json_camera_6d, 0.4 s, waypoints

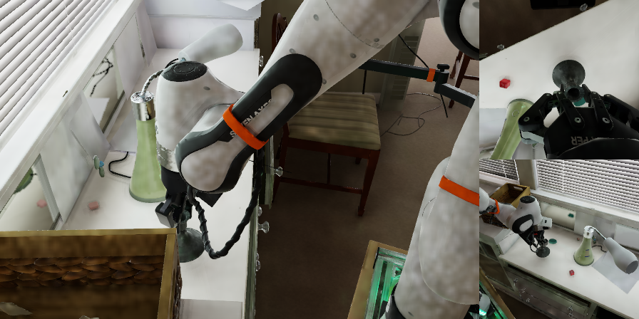R -117 122 906, -9 75 65, -44 56 -71, 42. Camera 785, 0 -79 -62
{"arm": {"position": [-0.117, 0.122, 0.906], "rotation": [0.894, 0.352, -0.279, -0.439, 0.557, -0.705], "gripper": 0.042}}

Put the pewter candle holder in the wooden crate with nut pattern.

{"arm": {"position": [-0.136, 0.020, 0.752], "rotation": [0.934, 0.291, -0.206, -0.343, 0.579, -0.740], "gripper": 0.002}}
